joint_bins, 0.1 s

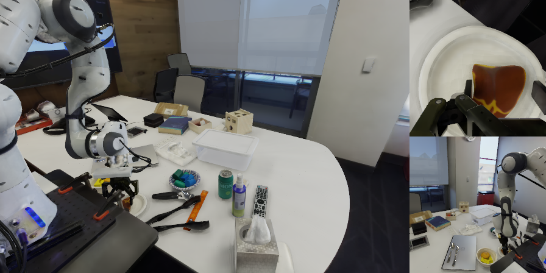R joints 18 47 -10 -147 -17 174 -12, 267 3 21, -30 -21 -93, -60 80 1, 74. Camera -61 -624 649, 75 48 -46, 52 -85 -2

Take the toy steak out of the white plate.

128 128 128 128 128 128 128 213
